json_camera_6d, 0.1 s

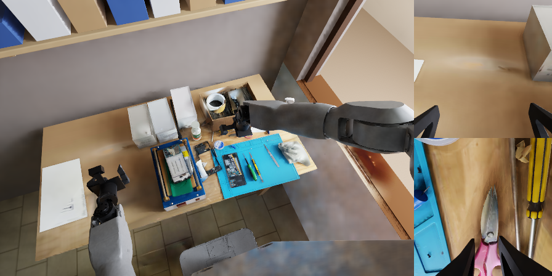R 161 -21 1014, -1 39 92, -22 -90 38, 24. L -395 137 827, -34 -53 77, 92 -35 16, 89. Base. Head -18 62. Camera 915, -1 -46 -89
{"right": {"position": [0.161, -0.021, 1.014], "rotation": [-0.976, 0.196, -0.098, -0.219, -0.898, 0.381], "gripper": 0.024}, "left": {"position": [-0.395, 0.137, 0.827], "rotation": [-0.183, -0.770, -0.612, 0.922, -0.350, 0.164], "gripper": 0.089}, "base": [0.000, 0.000, 0.000], "head": [-0.317, 1.086]}

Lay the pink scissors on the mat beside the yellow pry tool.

{"right": {"position": [0.169, -0.024, 0.987], "rotation": [-0.990, 0.132, -0.043, -0.138, -0.908, 0.396], "gripper": 0.000}, "left": {"position": [-0.395, 0.137, 0.827], "rotation": [-0.183, -0.770, -0.611, 0.923, -0.349, 0.163], "gripper": 0.089}, "base": [0.000, 0.000, 0.001], "head": [-0.317, 1.087]}
